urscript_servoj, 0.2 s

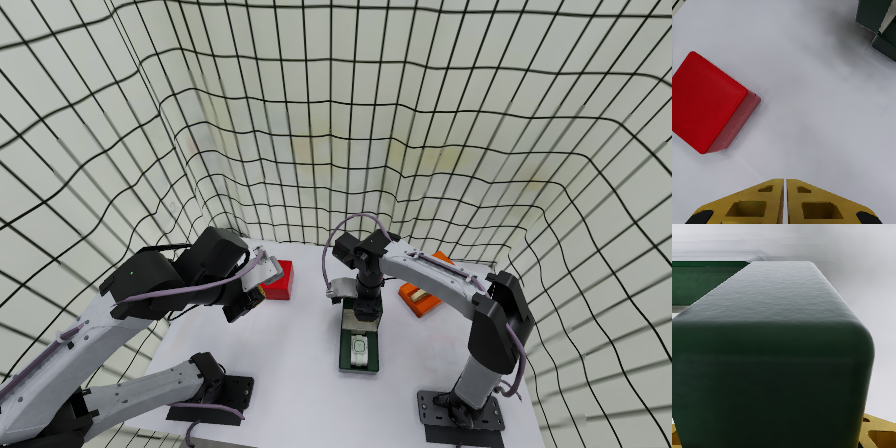R joints 49 102 85 -77 -4 -41, 196 -65 118, -10 0 -100, 100 0 -10, 40. L joints -40 53 72 -78 1 14, 150 181 258, 39 -34 -85, -79 -61 -12, 0. Camera -110 7 793, 66 3 -75, 6 -100 2
servoj([0.8614, 1.7888, 1.4899, -1.3363, -0.0662, -0.7101]) # right
rq_move(146) # right
servoj([-0.7042, 0.9285, 1.2642, -1.3635, 0.0149, 0.2451]) # left
rq_move(255) # left

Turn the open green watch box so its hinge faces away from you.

servoj([0.8609, 1.7901, 1.4899, -1.3363, -0.0693, -0.7119]) # right
rq_move(162) # right
